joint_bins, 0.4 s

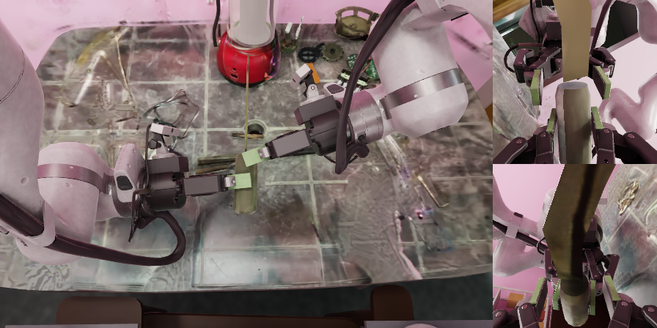R joints 22 13 -12 -145 82 93 -89, 325 -11 192, -29 94 -15, 43 -1 -90, 70. L joints -25 25 12 -155 -107 75 114, 293 -9 178, 3 -98 19, -41 16 90, 42. Camera 73 1 715, 42 -2 -91, -1 -100 1

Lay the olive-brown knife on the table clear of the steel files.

127 130 128 129 129 125 127 195 128 127 128 128 128 129 127 6
